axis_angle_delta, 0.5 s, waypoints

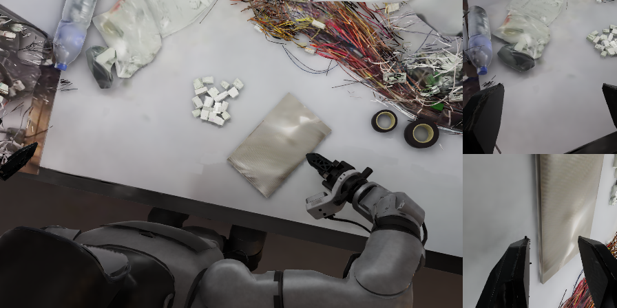R 215 -242 36, 35 63 -69, 39 58 72, 38. L 161 286 246, 77 -27 -58, -33 -94 0, 80. Camera 188 -175 713, 2 16 -99, 18 -97 -16

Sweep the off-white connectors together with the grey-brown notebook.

right position: -3.9 -5.6 6.2; rotation: -0.57 0.69 0.46 1.5; gripper: 6.4
left position: 0.0 0.0 0.0
